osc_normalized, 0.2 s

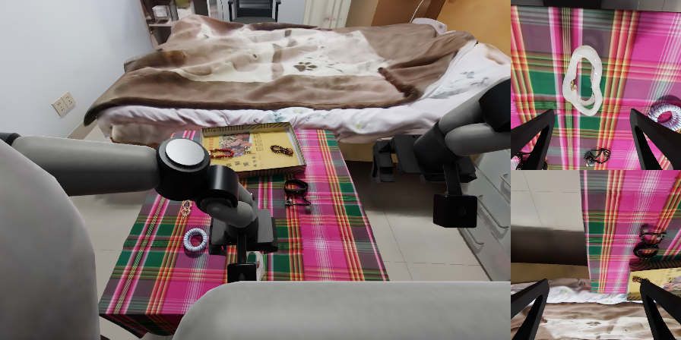R 348 -200 216, 32 -1 -95, 2 100 -1, 89. L 270 86 88, -1 -1 -100, -4 100 -1, 74. Base. Camera 64 62 528, 70 1 -72, 0 -100 -1

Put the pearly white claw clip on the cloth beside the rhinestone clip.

[0.000, 0.000, 0.000, 0.000, 0.000, 0.000, -0.99, -0.072, -0.035, -0.004, 0.003, 0.016, -0.026, -0.65, 0.000, 0.000, 0.000]
